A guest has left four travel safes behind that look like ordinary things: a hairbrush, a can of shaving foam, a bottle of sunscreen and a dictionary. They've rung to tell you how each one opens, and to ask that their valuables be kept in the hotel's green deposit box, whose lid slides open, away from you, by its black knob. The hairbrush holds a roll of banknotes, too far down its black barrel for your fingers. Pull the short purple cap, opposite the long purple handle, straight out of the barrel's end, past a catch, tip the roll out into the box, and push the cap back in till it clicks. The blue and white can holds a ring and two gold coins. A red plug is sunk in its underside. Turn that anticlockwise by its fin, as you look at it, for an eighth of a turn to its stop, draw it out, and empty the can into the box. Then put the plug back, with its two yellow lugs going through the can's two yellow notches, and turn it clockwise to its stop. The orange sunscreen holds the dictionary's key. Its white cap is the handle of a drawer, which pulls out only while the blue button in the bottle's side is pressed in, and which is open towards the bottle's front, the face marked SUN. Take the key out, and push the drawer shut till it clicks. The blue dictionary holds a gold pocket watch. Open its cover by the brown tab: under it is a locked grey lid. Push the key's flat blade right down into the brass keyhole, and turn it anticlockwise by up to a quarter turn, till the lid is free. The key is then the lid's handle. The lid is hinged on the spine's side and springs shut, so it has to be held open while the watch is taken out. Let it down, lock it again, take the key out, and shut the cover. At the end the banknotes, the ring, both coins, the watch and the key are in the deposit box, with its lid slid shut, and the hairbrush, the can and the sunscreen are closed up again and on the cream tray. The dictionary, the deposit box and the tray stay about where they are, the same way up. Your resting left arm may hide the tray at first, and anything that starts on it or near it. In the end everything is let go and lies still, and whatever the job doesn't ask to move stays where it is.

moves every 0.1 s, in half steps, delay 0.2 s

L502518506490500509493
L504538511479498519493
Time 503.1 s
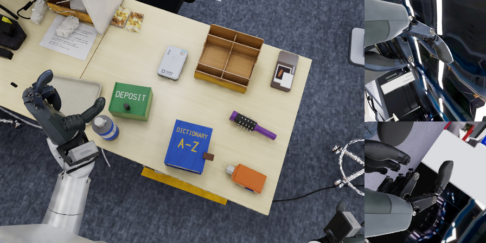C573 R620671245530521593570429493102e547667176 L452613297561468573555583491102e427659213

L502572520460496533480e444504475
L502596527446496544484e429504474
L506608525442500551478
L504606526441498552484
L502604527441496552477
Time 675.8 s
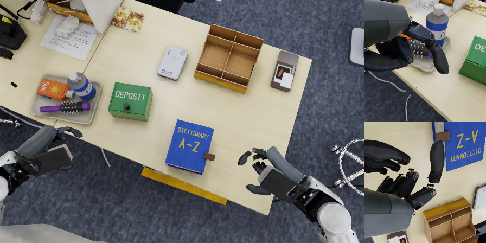C573 R543667263418553477474502597052e598657184 L428676281562579494490500400072e391652195

hold
hold
hold
hold
hold
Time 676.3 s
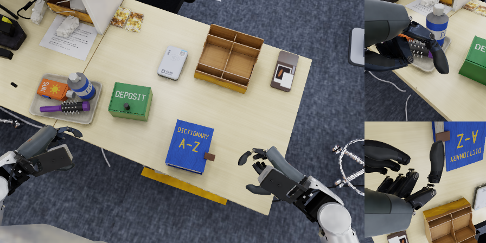C573 R543667263418553477474502597052e598657184 L428676281562579494490500400072e391652195

done
